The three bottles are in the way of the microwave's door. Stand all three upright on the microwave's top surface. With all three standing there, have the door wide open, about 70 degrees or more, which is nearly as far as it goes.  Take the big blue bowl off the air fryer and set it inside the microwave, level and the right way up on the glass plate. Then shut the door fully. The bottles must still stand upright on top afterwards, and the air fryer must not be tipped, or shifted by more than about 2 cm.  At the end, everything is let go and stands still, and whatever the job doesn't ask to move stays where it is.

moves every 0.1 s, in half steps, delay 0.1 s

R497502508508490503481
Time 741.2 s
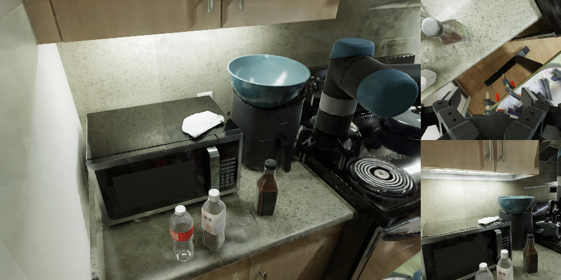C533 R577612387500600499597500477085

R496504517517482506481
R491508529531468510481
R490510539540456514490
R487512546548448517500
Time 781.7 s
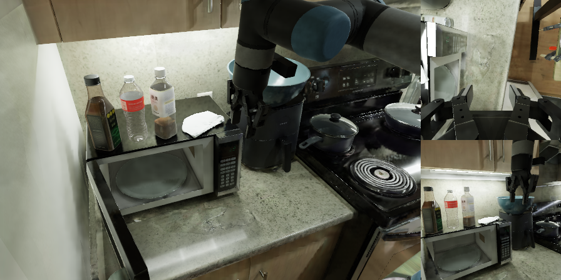C533 R527583391493599510546512412052

R643458657519514506500
R643458657519514506500
R643458659519514506500
R641456661519514506500
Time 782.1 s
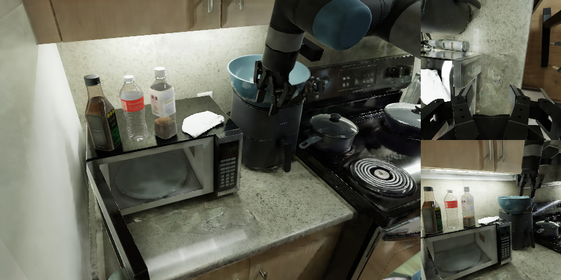C533 R544579410491598518541520411052

R634466668517512504500
R625478675515510504500
R609496683510508503500
R594512687508506501500
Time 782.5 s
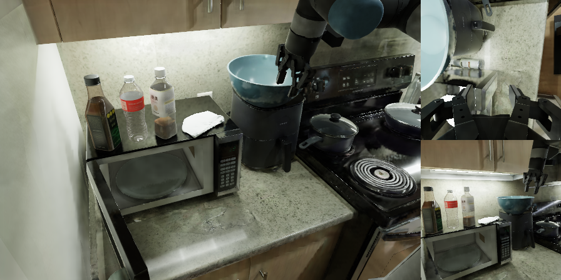C533 R560574430490596525536527411052

R575520665
R559524642
R539520598
R523514564
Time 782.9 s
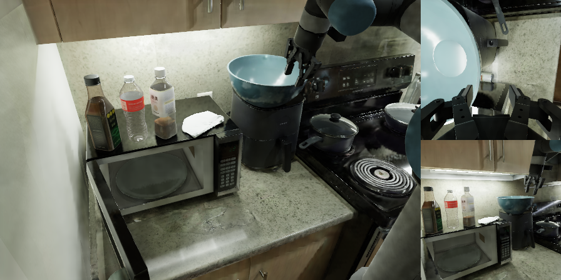C533 R569576449490596528534529411052

R514508537
R508504521
R505504511
R503502508
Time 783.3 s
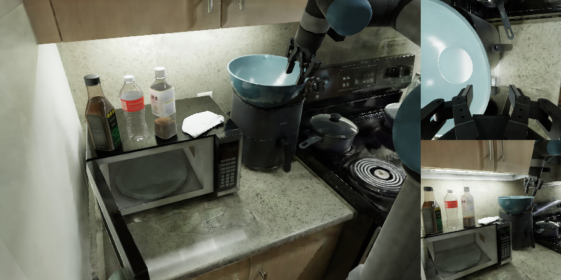C533 R571577454490596528534529411052

R503502506
R500502504
hold
hold
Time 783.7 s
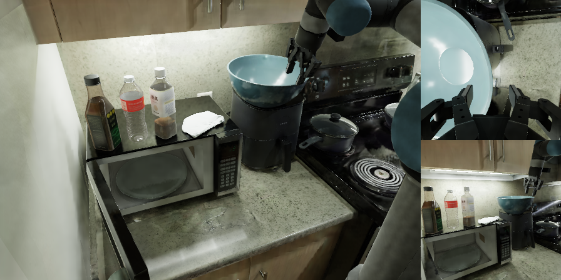C533 R572577455490596528534530411052

hold
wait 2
R498520502498500502482
R497542506498500502482
R495558511498500502482
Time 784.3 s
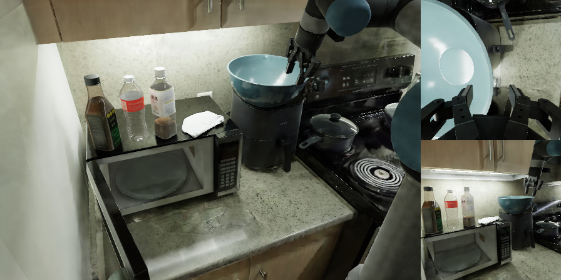C533 R572578456490596528534530411052

R495568513
R494566515
R494564515
R495548511498500502466
